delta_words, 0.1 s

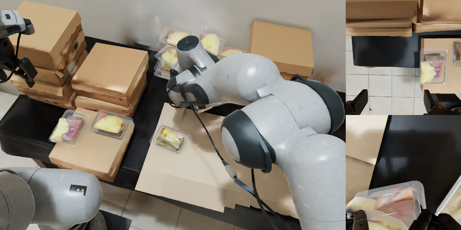R 116 935 691, 20 97 11, -7 -10 99, 64. L -455 651 544, -2 100 -4, 96 1 -27, 89. Camera 954, 0 83 55, 100 0 0

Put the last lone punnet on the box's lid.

R left 4 up 71 near 12 tipaway 0 close 41 L right 0 open 1
